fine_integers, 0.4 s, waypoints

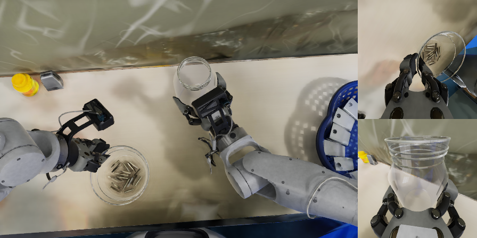R 501 -29 100, 85 52 -9, 53 -85 5, 108. L 332 184 60, 10 -42 -90, -68 -69 25, 2. Camera 233 3 797, 25 0 -97, 1 -100 0
50106,-2942,10039,-20005,-6208,-18584,10752,33179,18389,6033,25644,-9906,3502,155

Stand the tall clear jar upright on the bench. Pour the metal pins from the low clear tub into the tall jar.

50357,-1575,8599,-19408,-5308,-19178,6704,33964,17808,9093,25675,-10024,3848,0
